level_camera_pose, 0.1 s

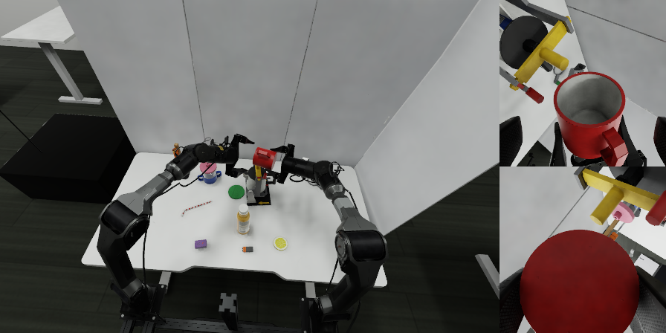R 104 648 561, -68 42 60, -27 62 -74, 72. L 10 619 553, 70 55 46, 22 -78 59, 99. Camera 938, 3 77 63, 100 -3 0
R526662390432542560473562426072 L502655388570555546522422559099

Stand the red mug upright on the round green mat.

R525660390429540558472560425056 L503654389570554547522421558100
